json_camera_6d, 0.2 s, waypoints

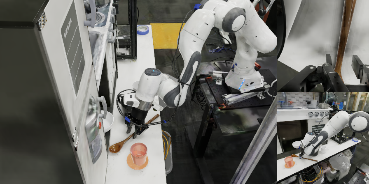R -32 202 1282, -27 84 47, 70 51 -51, 38. Camera 1069, 0 -71 -70
{"arm": {"position": [-0.032, 0.202, 1.282], "rotation": [0.663, -0.186, 0.725, 0.696, 0.508, -0.507], "gripper": 0.038}}

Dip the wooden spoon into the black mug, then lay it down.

{"arm": {"position": [-0.032, 0.209, 1.288], "rotation": [0.669, -0.190, 0.719, 0.695, 0.504, -0.513], "gripper": 0.038}}
